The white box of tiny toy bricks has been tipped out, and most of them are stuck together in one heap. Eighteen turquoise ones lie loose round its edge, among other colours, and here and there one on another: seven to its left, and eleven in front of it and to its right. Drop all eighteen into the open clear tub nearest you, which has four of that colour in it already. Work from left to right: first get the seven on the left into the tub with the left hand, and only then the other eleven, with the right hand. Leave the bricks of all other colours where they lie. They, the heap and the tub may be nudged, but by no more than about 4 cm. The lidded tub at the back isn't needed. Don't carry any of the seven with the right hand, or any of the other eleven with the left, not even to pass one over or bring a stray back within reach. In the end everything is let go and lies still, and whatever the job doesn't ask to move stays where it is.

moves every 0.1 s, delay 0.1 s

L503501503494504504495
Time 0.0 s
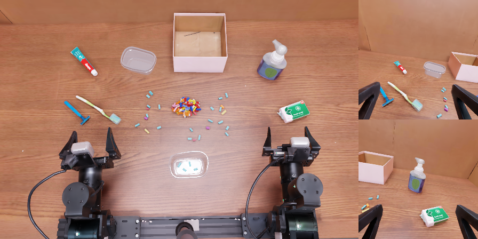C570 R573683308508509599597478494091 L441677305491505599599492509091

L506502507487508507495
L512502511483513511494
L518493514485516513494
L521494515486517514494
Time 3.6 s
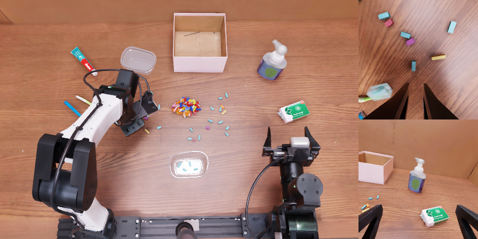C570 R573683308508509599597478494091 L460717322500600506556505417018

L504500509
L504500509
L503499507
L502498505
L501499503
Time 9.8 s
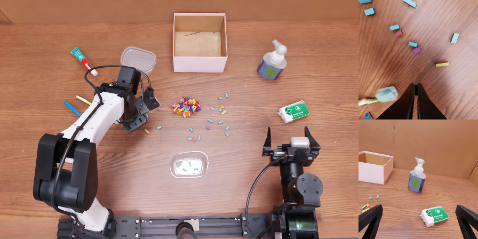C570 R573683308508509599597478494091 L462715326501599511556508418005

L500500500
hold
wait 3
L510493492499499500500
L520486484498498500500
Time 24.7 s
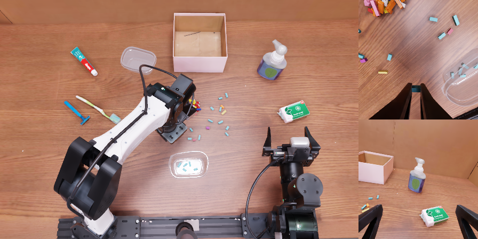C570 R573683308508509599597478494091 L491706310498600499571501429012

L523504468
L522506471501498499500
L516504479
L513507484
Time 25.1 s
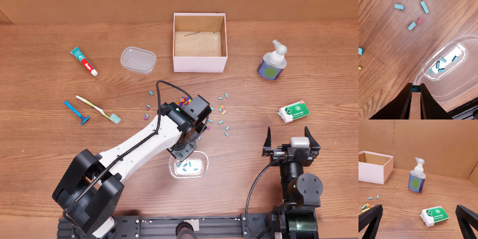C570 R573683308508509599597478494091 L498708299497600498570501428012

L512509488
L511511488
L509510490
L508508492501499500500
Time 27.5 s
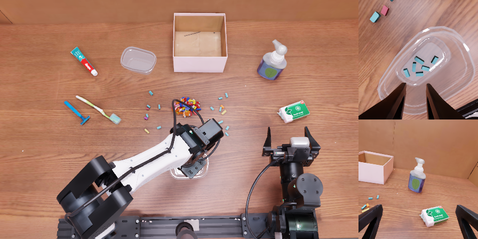C570 R573683308508509599597478494091 L504714290498600499571501429026

hold
L499493504500492500495
L498486507500485500495
L494480517500478500494
L493475528502475498500
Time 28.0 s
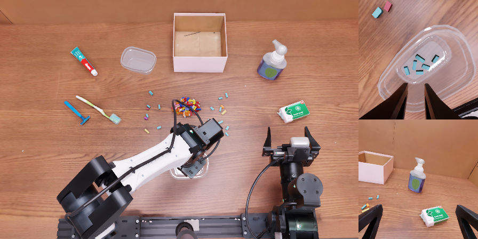C570 R573683308508509599597478494091 L503713289497600498575501434021

L489477538502473498500
L485481542502473499500
L490488531501481499500
L488491531501482499500
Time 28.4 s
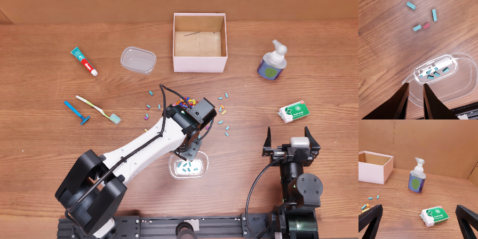C570 R573683308508509599597478494091 L500707300498600499590501456019

L485492534501480500500
L488492529501484500500
L487494531501482500500
L485494535501480500500
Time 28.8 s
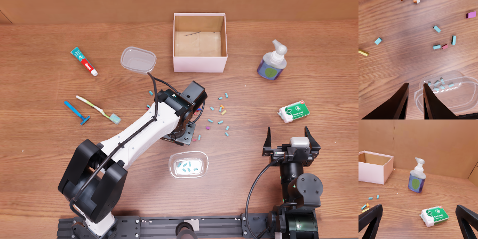C570 R573683308508509599597478494091 L496707309498600498596501473019

L487495530501484500500
L484496532501482500500
L483496535501480500500
L486496530501484500500
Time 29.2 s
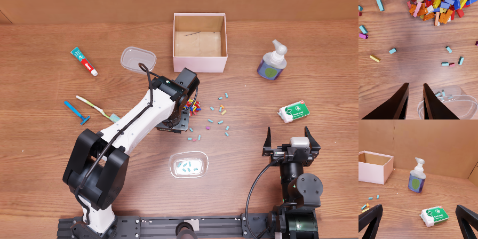C570 R573683308508509599597478494091 L493707318498600498600501490019

L484498531501482500500
L483499534501480500500
L486498529501483500500
L483501530500481500500
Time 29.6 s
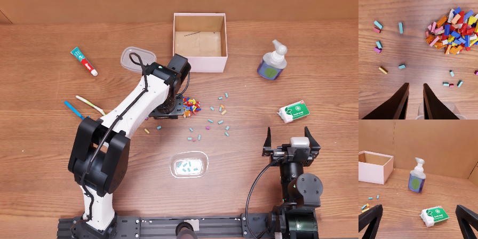C570 R573683308508509599597478494091 L489708328499600498600501509019

L483501534500480500500
L486501528501484500500
L483503530501482500500
L482504533501479500500
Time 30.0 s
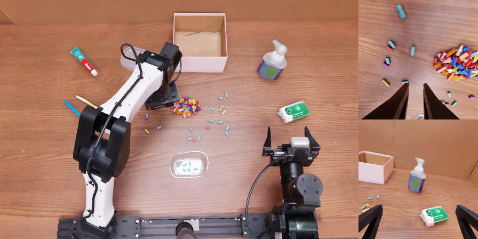C570 R573683308508509599597478494091 L485710337499600497597502526019

L485502528501483500500
L484505526500482500500
L486505524500483500500
L486506526501483500500
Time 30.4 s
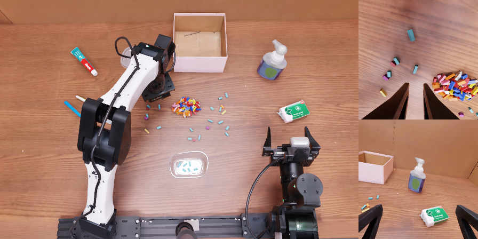C570 R573683308508509599597478494091 L482713346499600497591502542019

L487504518500487500500
L488504514501489500500
L490503513502490500500
L490503513502490500500
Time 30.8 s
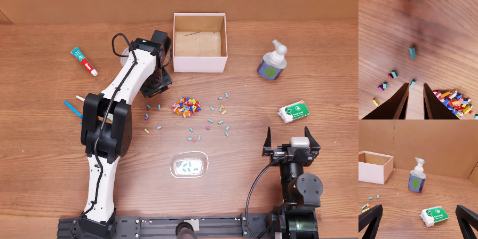C570 R573683308508509599597478494091 L479716350499600497585502553019

L490504515502491500500
L490503514502492500500
L491503514503492500500
L491502514503492499500
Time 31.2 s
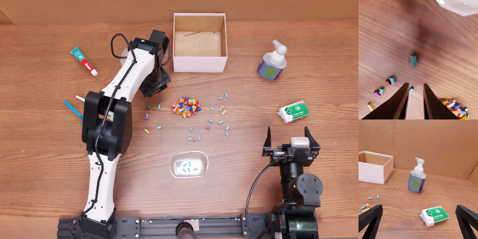C570 R573683308508509599597478494091 L478718353500600497581502559019

L491502513503493500500
L491501511502494500500
L492499509502496500500
L493497508502497500500
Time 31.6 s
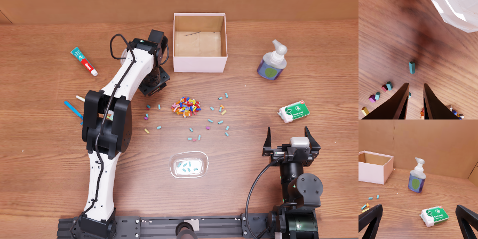C570 R573683308508509599597478494091 L477720354500600498578501562019

L493497508502497500500
L493497508
L493497508
L494498506
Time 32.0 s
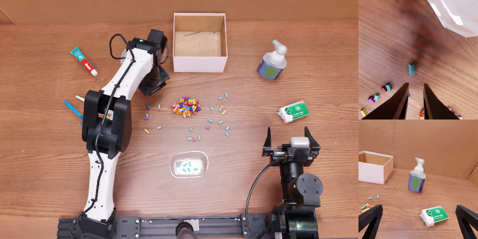C570 R573683308508509599597478494091 L477719355500600499577500564019

L496499503
hold
hold
hold
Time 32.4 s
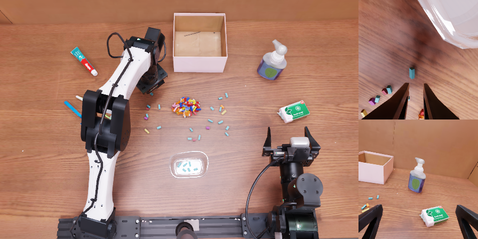C570 R573683308508509599597478494091 L476719356500600500576500565019

hold
L497506500499500500500
L494512500498499500500
L494515499497499501500
L496516498497499501500
L499513497497500501500
L500511497497500500500
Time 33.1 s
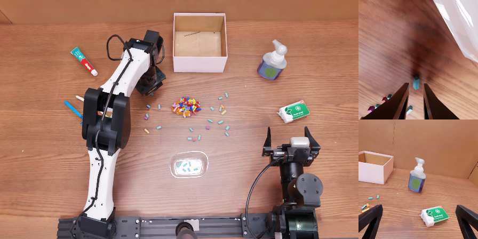C570 R573683308508509599597478494091 L474724356499600497575503566019

L500509497
L500508498
L500505498499500500495
L500504498499500500495
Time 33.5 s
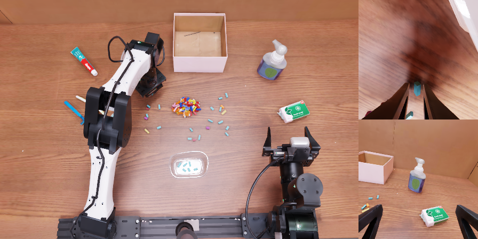C570 R573683308508509599597478494091 L474726356499600495575504566018

L500504497498500500494
L500504497498500500495
L500504497498500500495
L500504496498500500495
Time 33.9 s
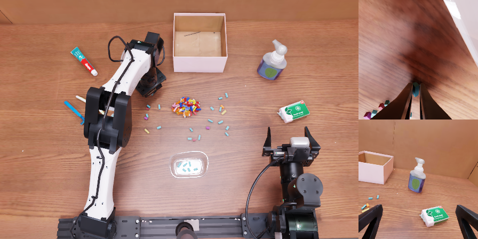C570 R573683308508509599597478494091 L474726356499600495575504566009

L500504496
L500504496
L500504497
L500504497
L500498500501500500500
L501491501502500499500
L500484500503500499500
L500476500504500499500
L500466498504500499500
L499456497505500499500
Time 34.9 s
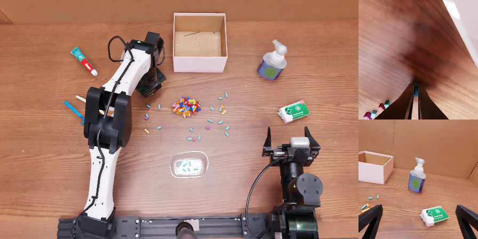C570 R573683308508509599597478494091 L474726356499600495575504566007

L500456500507500498500
L502459505509500498500
L501467505508500498500
L501474502505500498500
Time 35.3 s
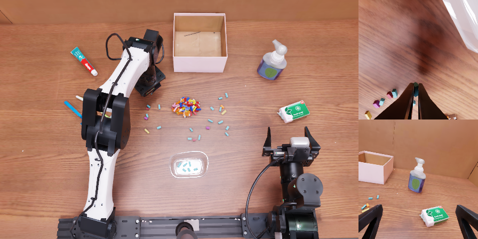C570 R573683308508509599597478494091 L474721355499600495575504566007

L501476501505500499500
L501476503505500499500
L501477502505500499500
L501482502504501499500
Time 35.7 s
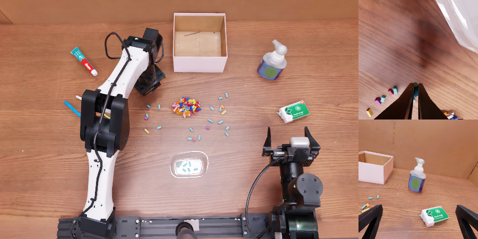C570 R573683308508509599597478494091 L474719355500600497575502566007

L501490501
hold
L500503498
L500503499
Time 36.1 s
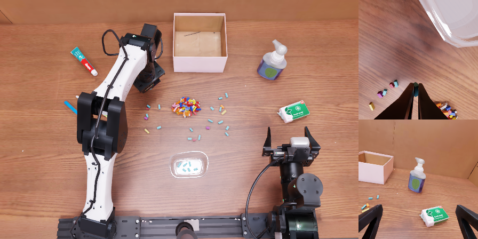C570 R573683308508509599597478494091 L474714356500600501575499566007

L500503499
L500503500
L500503500
L500503500
L500502500
L500502500
L500502500
L506496487500507500500
L512490475499514500500
L511487478500513500500
L519478480504515499500
L522477474505516499500
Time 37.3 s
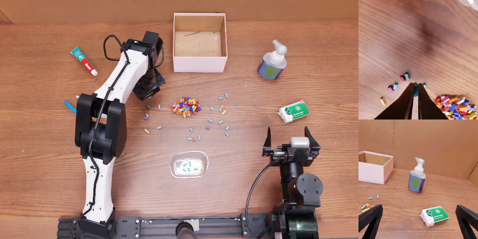C570 R573683308508509599597478494091 L474715348499600495581504558007

L523479467504517499500
L518483478504512499500
L517485478503512499500
L517488474503513499500
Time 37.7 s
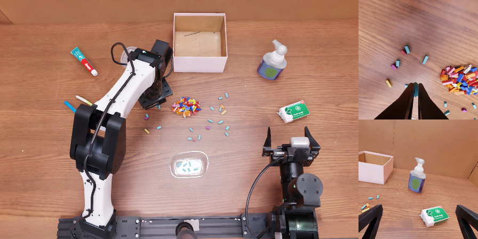C570 R573683308508509599597478494091 L480710338499600496589503545007

L521488466502516499500
L518488477503512499500
L518489478504512499500
L518492473503513499500
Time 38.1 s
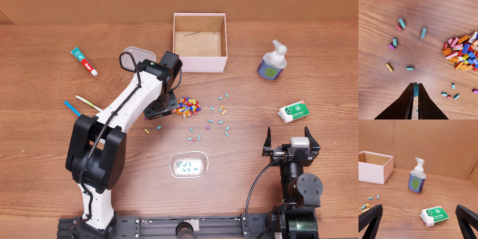C570 R573683308508509599597478494091 L485708328498600496594503533007

L521492465502515499500
L517491477503512498500
L517492477503511498500
L518495472503513498500
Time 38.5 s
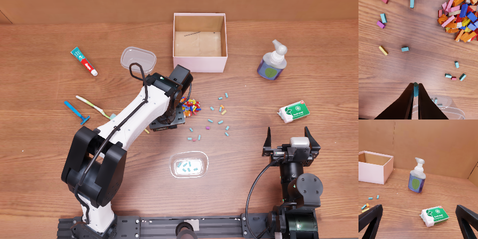C570 R573683308508509599597478494091 L490707318497600496598503519007

L522497464502515499500
L518495475503511498500
L517498476503511498500
L518501472502512498500
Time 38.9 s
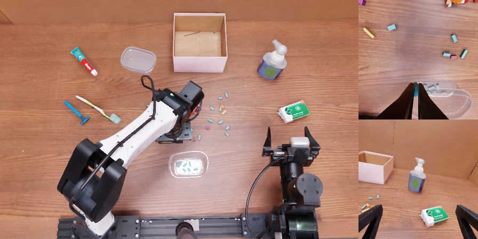C570 R573683308508509599597478494091 L495707308497600497600503506007

L519502467501514499500
L516500476502511498500
L513503482502509498500
L511506485502508498500
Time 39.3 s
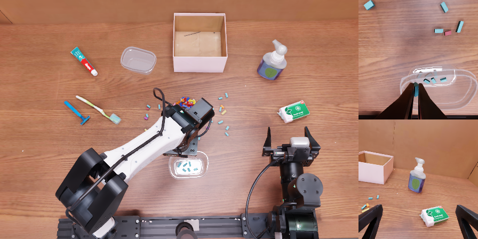C570 R573683308508509599597478494091 L499709298496600497600504493007

L511507485501508498500
L509506487501507498500
L509504490502506498500
L508503491501505498500
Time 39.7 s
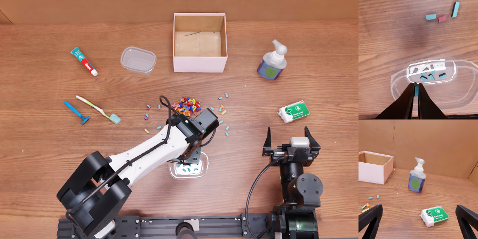C570 R573683308508509599597478494091 L501712294496600497599504485007

L508502492501504498500
L508502493501504498500
L508502492501504498500
L507502492501504498500
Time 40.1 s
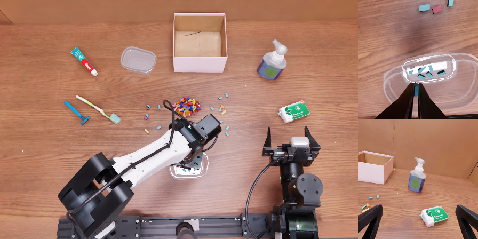C570 R573683308508509599597478494091 L502714291496600497598504481007

L506501495501503498512
L505499497501502498512
L505498498501501498507
L505498499501501498500
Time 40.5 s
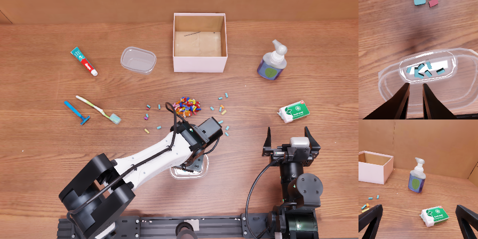C570 R573683308508509599597478494091 L503715290496600497598504479017

L505498499501501498500
L505498499501501498500
L504498499
L503498499
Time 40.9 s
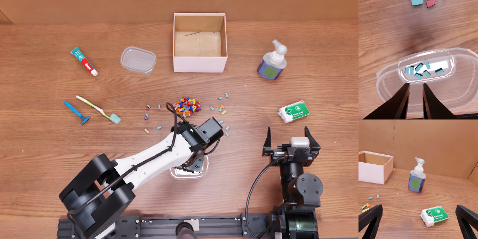C570 R573683308508509599597478494091 L503715290496600498598503479018

L502499499
hold
hold
hold
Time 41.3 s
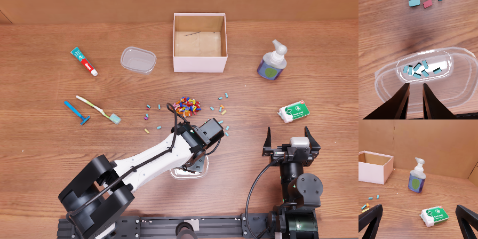C570 R573683308508509599597478494091 L504714290497600498598503478018

L498493502500508499500
L497485504501515499500
L492478512501522500500
L489474521500525500500
L487476535501526498500
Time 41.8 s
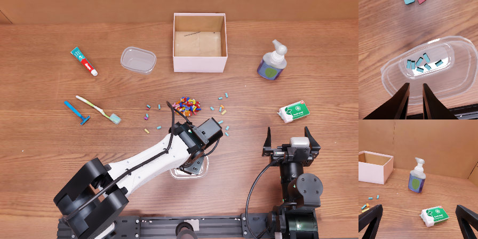C570 R573683308508509599597478494091 L502711290496600498593503464018

L484480543502527497500
L488488531502521498500
L487495531501522499500
L484500534500524500500
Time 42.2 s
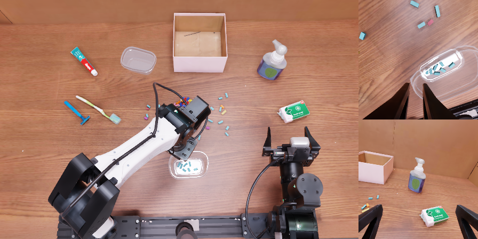C570 R573683308508509599597478494091 L497706300498600500584501445018

L486501530500519501500
L484509530499520502500
L483513533499523502500
L486511529499518501500
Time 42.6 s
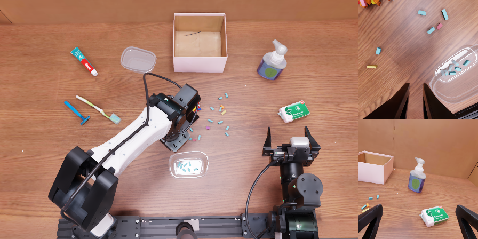C570 R573683308508509599597478494091 L492706307499600500572501431018

L487513529500519501500
L489514528500519500500
L488516530500518500500
L490513522500513501500
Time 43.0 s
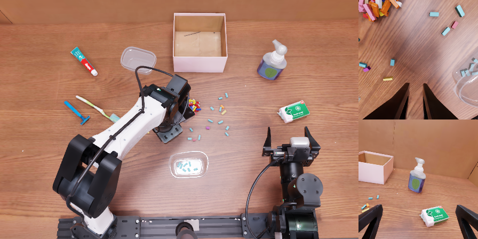C570 R573683308508509599597478494091 L487710314499600500559500419018

L493512519501511500500
L495512518502510500500
L492514516501509500500
L491515512500508501500
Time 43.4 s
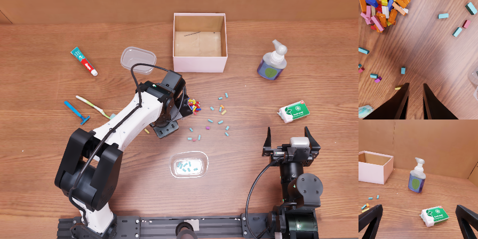C570 R573683308508509599597478494091 L486713319500600503549502413018

L491515509499507502500
L490517506498506502500
L489519505498505502500
L488519505498505502500
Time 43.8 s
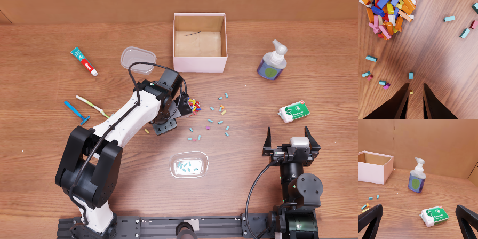C570 R573683308508509599597478494091 L485714323502600506542505410018

L490517502497504502500
L491515500497502502500
L493514499496501502500
L493513499496500502500
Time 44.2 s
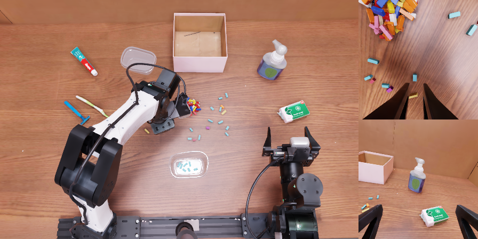C570 R573683308508509599597478494091 L484715323503600507539506408018

L493512500497499502500
L493512500497499502500
L494509500497499502500
L497505500
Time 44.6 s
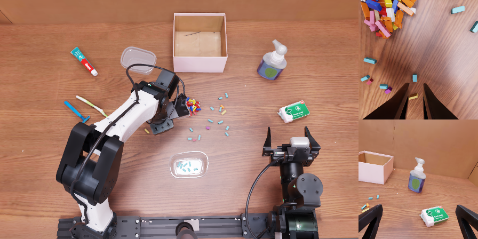C570 R573683308508509599597478494091 L483718323502600505539504408018

L498502501
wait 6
L501498501
L501498502
L502498502
L499505504501499500500
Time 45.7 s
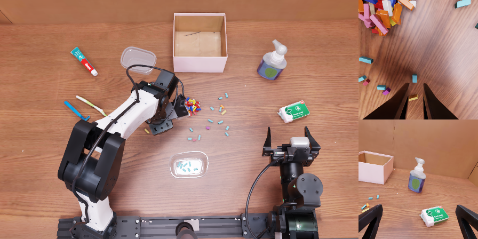C570 R573683308508509599597478494091 L483719323501600504539503408018

L497512506500497500500
L496516504498496501500
L497516500497496501500
L499512499498497501500
